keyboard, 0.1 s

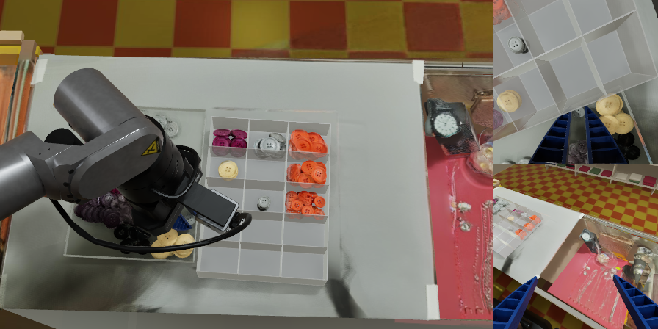R 420 665 141, -36 61 71, 89 1 45, 102. L -87 873 250, 22 97 -11, -44 0 -90, 17. Camera 888, 0 93 36, 100 0 0

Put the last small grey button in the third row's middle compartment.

L> r9 s1 x9
